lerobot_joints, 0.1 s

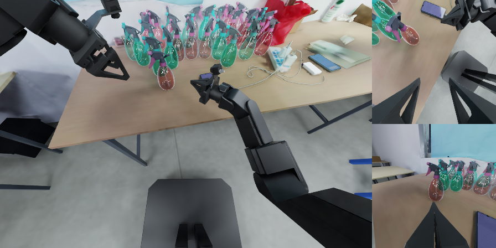R joints -20 9 16 -90 -26 36 22, 604 -5 126, 59 81 -4, 81 -59 0, 0. L joints 73 -60 -61 119 88 4 -81, 500 200 257, 26 -34 -90, -80 -60 0, 59. Torso joints 100. Base. Camera 219 26 450, 50 0 -86, -1 -100 0
{"right_j1.pos": -19.6, "right_j2.pos": 8.7, "right_j3.pos": 15.6, "right_j4.pos": -89.8, "right_j5.pos": -26.1, "right_j6.pos": 36.2, "right_j7.pos": 22.5, "right_grip.pos": 0, "left_j1.pos": 72.8, "left_j2.pos": -59.5, "left_j3.pos": -61.0, "left_j4.pos": 119.2, "left_j5.pos": 87.8, "left_j6.pos": 4.1, "left_j7.pos": -80.9, "left_grip.pos": 59, "t1.pos": 100.0, "forward.pos": 0.0, "left.pos": 0.0, "turn_left.pos": 0.0}

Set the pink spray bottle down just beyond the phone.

{"right_j1.pos": -19.6, "right_j2.pos": 8.8, "right_j3.pos": 15.6, "right_j4.pos": -89.8, "right_j5.pos": -26.1, "right_j6.pos": 36.2, "right_j7.pos": 22.5, "right_grip.pos": 0, "left_j1.pos": 72.8, "left_j2.pos": -59.5, "left_j3.pos": -61.0, "left_j4.pos": 119.2, "left_j5.pos": 87.8, "left_j6.pos": 4.1, "left_j7.pos": -80.9, "left_grip.pos": 59, "t1.pos": 100.0, "forward.pos": 10.0, "left.pos": 2.2, "turn_left.pos": -0.5}
